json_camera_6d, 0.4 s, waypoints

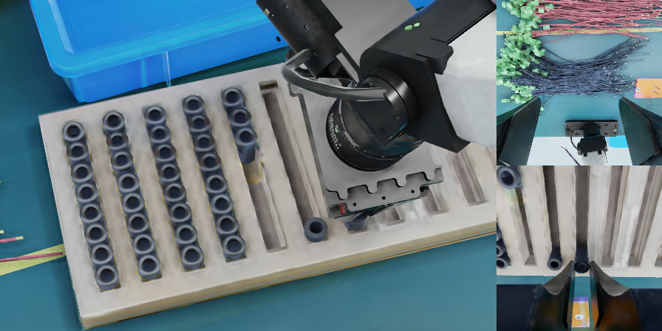R 78 25 871, -10 17 98, 97 -21 13, 16. L -418 59 541, -16 1 99, 95 -27 15, 87. Camera 821, 1 -49 -87
{"right": {"position": [0.078, 0.025, 0.871], "rotation": [-0.227, -0.964, 0.140, 0.969, -0.209, 0.134], "gripper": 0.016}, "left": {"position": [-0.418, 0.059, 0.541], "rotation": [-0.264, -0.964, -0.035, 0.952, -0.266, 0.153], "gripper": 0.087}}

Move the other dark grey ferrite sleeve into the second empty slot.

{"right": {"position": [0.078, 0.030, 0.877], "rotation": [-0.233, -0.958, 0.165, 0.969, -0.214, 0.124], "gripper": 0.000}, "left": {"position": [-0.418, 0.059, 0.541], "rotation": [-0.263, -0.964, -0.035, 0.952, -0.265, 0.153], "gripper": 0.087}}
